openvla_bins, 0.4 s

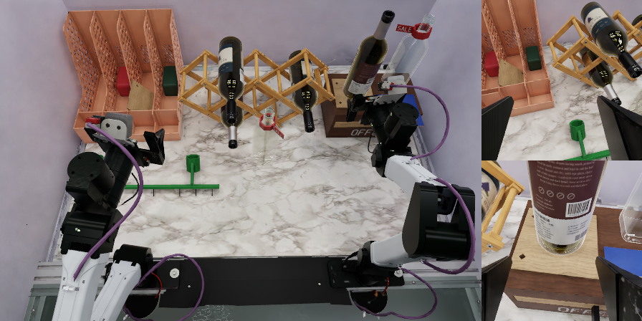R 359 -178 955, -10 -83 55, 99 -11 2, 86. L -219 -70 728, 19 -86 48, 98 17 -9, 86. Camera 941, 0 -49 -87

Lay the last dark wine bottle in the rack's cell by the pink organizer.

122 129 131 127 127 136 255 128 128 128 128 128 128 254
